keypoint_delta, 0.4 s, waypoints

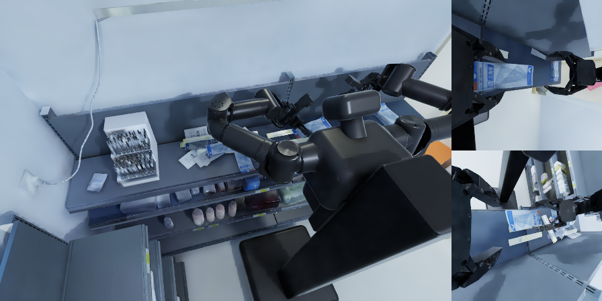R 558 851 871, -56 82 -11, -8 7 99, 103. L 431 890 818, 72 67 17, 25 -3 -97, 75. Camera 1027, 0 80 60, 100 0 0

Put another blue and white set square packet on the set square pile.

R454474479538516495491498487 L500500500496500513503500487
